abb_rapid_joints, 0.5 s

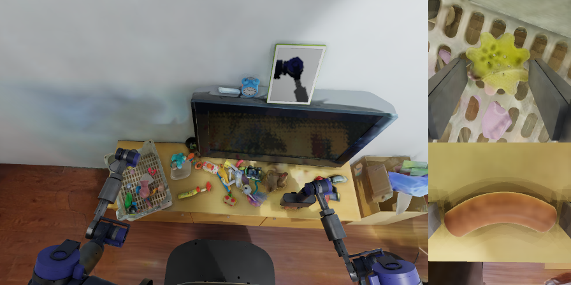R joints 108 -71 -95 -74 22 92 15, 419 -378 18, -1 0 -100, 0 -100 0, 83. L joints 57 80 -88 -53 1 78 -55, 609 550 50, 19 18 -97, 68 -74 0, 43. Camera 56 34 1436, 47 2 -88, 4 -100 0
T_ROB_R: MoveAbsJ [108.4,-70.7,-94.8,-74.2,22.1,91.9,14.9], vmax, fine, tool0;
T_ROB_R: g_MoveTo 83.5;
T_ROB_L: MoveAbsJ [56.5,79.7,-88.4,-52.9,0.9,77.7,-54.9], vmax, fine, tool0;
T_ROB_L: g_MoveTo 43.2;

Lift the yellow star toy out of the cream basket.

T_ROB_R: MoveAbsJ [108.4,-70.4,-94.2,-77.1,22.4,94.7,15.2], vmax, fine, tool0;
T_ROB_R: g_MoveTo 83.3;
T_ROB_L: MoveAbsJ [56.6,79.3,-88.5,-56.5,0.6,81.1,-54.7], vmax, fine, tool0;
T_ROB_L: g_MoveTo 37.2;
